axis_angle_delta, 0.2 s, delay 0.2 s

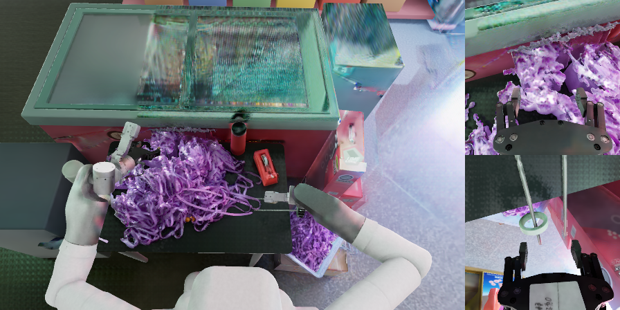R 405 -273 59, 20 -22 -96, 97 -12 23, 57. L 566 312 218, 76 -23 -60, -29 -96 0, 70. Camera 52 11 1128, 47 -1 -88, 1 -100 1

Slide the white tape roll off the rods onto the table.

right position: 0.0 0.2 -0.8; rotation: -0.80 0.38 0.46 6.6; gripper: 5.6
